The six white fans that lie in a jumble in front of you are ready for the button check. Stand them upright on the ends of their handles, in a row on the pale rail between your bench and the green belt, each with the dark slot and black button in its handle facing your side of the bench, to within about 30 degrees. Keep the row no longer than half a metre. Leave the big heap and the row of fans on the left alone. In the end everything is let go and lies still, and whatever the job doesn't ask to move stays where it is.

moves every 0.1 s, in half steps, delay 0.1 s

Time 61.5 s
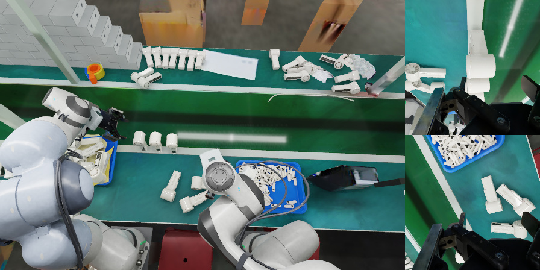C563 R516709307508597524457525413088e586631199 L415730374555583504501494600085e414616272

R416556473487470491500 L494434455494466498500
R432546476489476493500 L499442458498472496500
R432552476487476491500 L506438452498472496500
R430558476485474491500 L506438450498468498500
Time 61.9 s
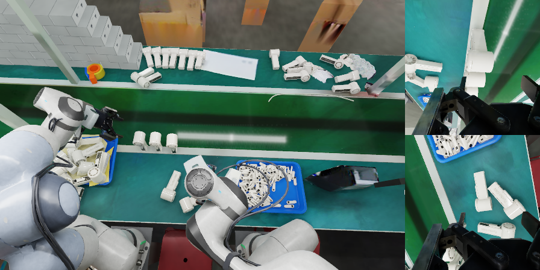C563 R507715304510597522469524408088e583625207 L412724372554584510487497599085e409615263

R424566474485470489500 L506436448498464500500
R439552481487478493500 L508446454500472498500
R441558481487476491500 L508442448500472498500
R443564481487474491500 L506442444500468498500
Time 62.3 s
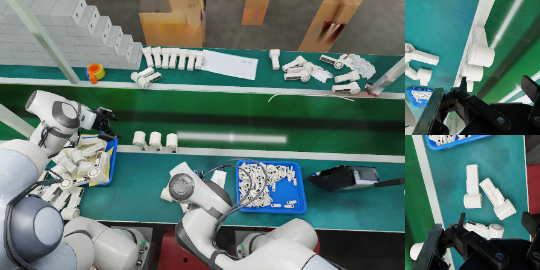C563 R499723300513597519482521404088e576620215 L411718369551584516473498596085e405615252

R441570481487470489500 L506440444500464500500
R441580481487466487500 L507434438500460500500
R443586483487464483500 L509430433500458500500
R451582490489466483500 L507434434502462500500
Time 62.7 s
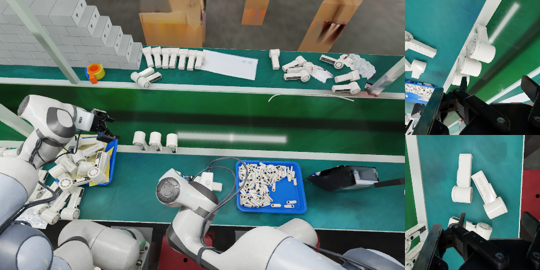C563 R491732296516598515497516401088e569616225 L411711365548585523457499590085e404616239

R454586492487462483500 L508432430502458500500
R456590494487460483500 L508432428502454502500
R466574497489466485500 L507444436502462502500
R470574498487464485500 L507442434502458504500
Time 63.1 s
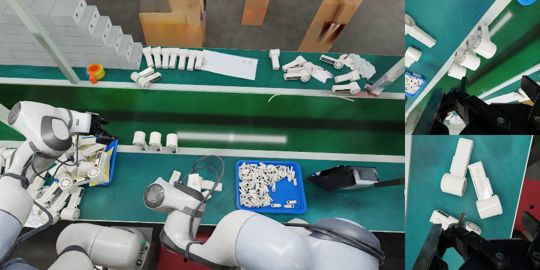C563 R485744294522597513516510402088e558614238 L411703358542585531441500580085e407620224

R474574502487458483500 L505442432500452504500
R480566504489460483500 L504440428500446504500
R484556505489466485500 L502440428500444506500
R488540505493478491500 L501456436502458504500e559566396
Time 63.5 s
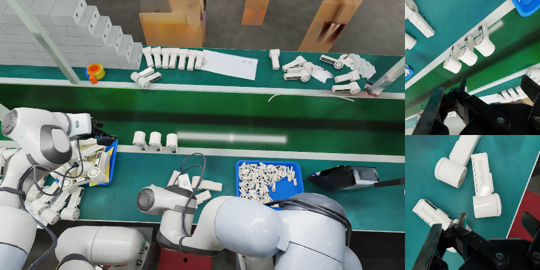C563 R483753293527595512534502406088e550615249 L412695353534586538424501565085e413624212

R491522507494486496500 L499462440502458504500
R495510510498490498500 L497470444500460504500
R499504512500494498500 L500474450498460504500
R503502512502494498500 L500474452500460504500
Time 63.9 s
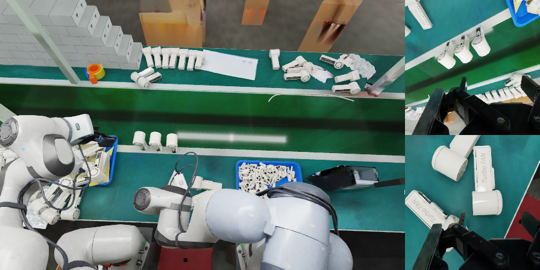C563 R481757292529595510539498408088e546616254 L412689348525587543413500550085e422630203

R505502512 L500478456500462504500
R503504508 L495480457500462504500
R504504504 L495484459500468504500
R502504500 L493484461500460504500
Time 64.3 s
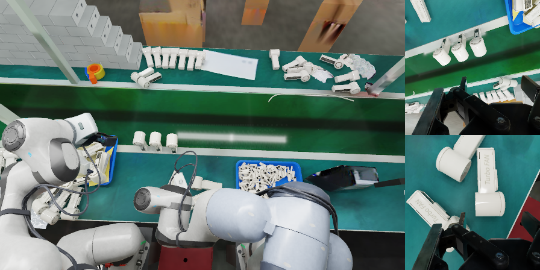C563 R481757294529595512541499409088e546616254 L412686345517588545407500536085e428633199

L491482461500452506500
L491484463500452506500
L489486463499456508500
L487490465502468506500
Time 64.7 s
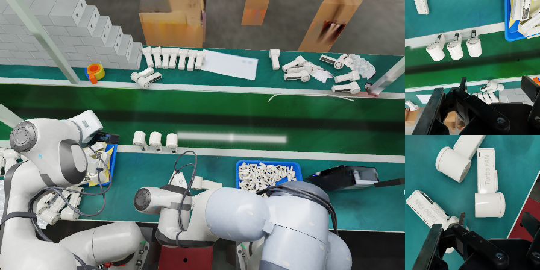C563 R481757293529595512542498409088e545616255 L413685344508589545402500518085e435635198

L486492469502478504500
L488494471504486504500
L490494471504488504500
L490494471504490504500
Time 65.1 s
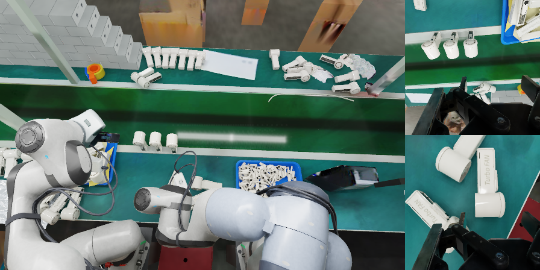C563 R481757293529595512542498409088e545616255 L412684344504589545401499511085e438637198

L490494473504490504500
L492492475504492504500
L496488480504494502500
L499488488
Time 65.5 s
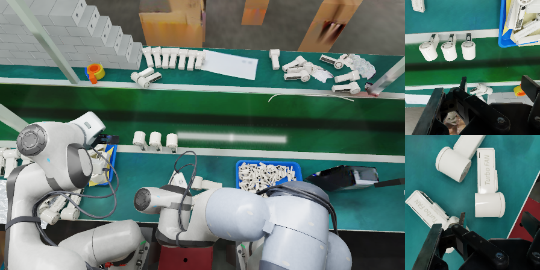C563 R481757293529595512542498409088e545616255 L411685342502589545400498508085e439638196

L500490494
L500494500
L500498504
L502500506
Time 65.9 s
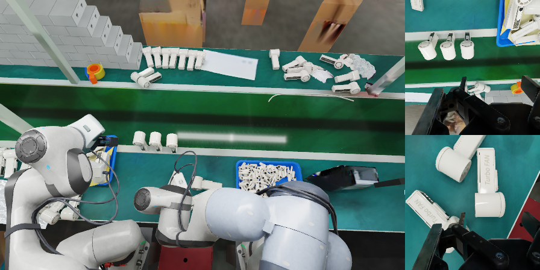C563 R481757293529595512542498409088e545616255 L411684339500588547400497506085e440642193

L502500506
L502500506
L502500506
L502500506
L502500506
L502500506
L502500506
L502500506
L500498506
L500496504
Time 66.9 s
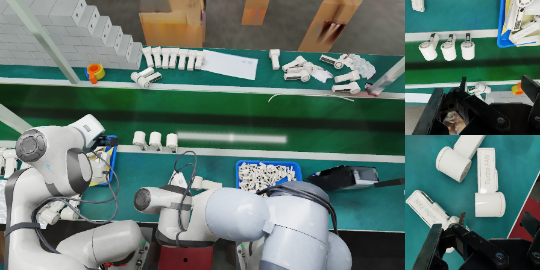C563 R481757294529595512542499409088e545616255 L411684339501589546400498506085e439641194

L500494504
L500496502
hold
hold
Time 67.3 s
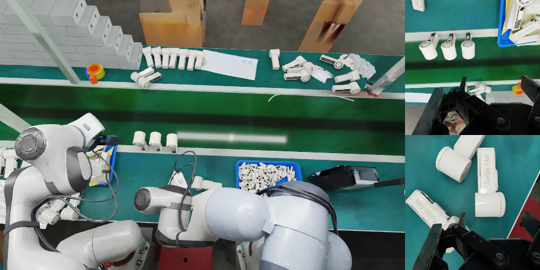C563 R481757294529595512542499409088e545616255 L411684340501589546400498506085e439641194

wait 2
R506526502
R514550505
R520578506500502500500
R526596502
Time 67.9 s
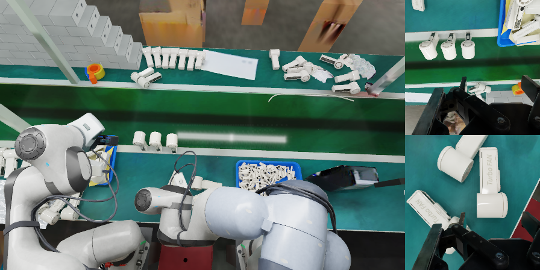C563 R482759295529595514543500409088e544617257 L411684340501589546400498506085e439641194

R524594500
R520582498
R512556497
R506532498
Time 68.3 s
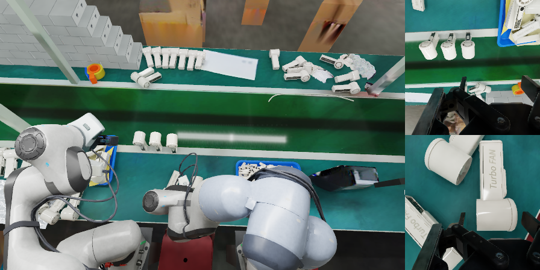C563 R485772295529595513542499409088e540620265 L411684340501589546400498506085e439641194

R502514500
R500504502
R500502502502502500460
R500502502502502500460
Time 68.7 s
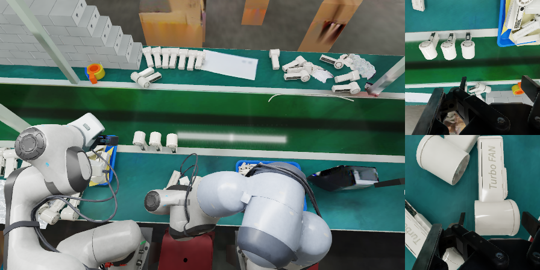C563 R485774295529595512542498409088e538621268 L411684340501589546400498506085e439641194

R500504502502502500460
R500504500502502500460
R500504500500500500460
R500504498500500500460
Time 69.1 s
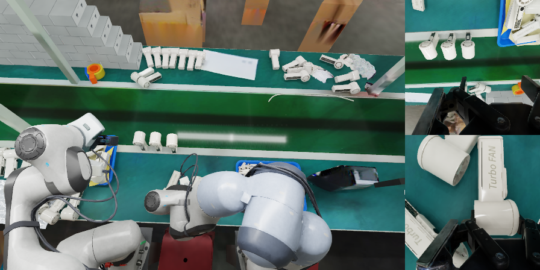C563 R485774295529595512541499409058e538621268 L411684340501589546400498506085e439641194

R500504498500500500460
R500504498
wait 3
R500494496
R501484492
R503460488500502506490
R505434486497504514490
R510406495496508530490
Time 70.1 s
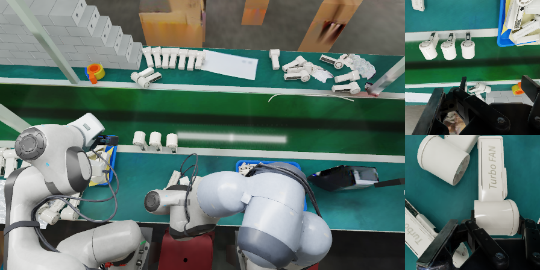C563 R485774295528595511540499408058e540620266 L411684340501589546400498506085e439641194

R523382508495510540490
R537372533498510546490
R548372550502510548490
R547382568502512550490
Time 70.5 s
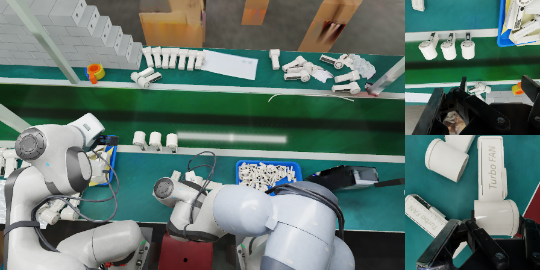C563 R483761296510599503534500406058e549615253 L411684340501589546400498506085e439641194

R540394573500512552490
R526414572498510550490
R514430569496508548490
R505446557495506540490
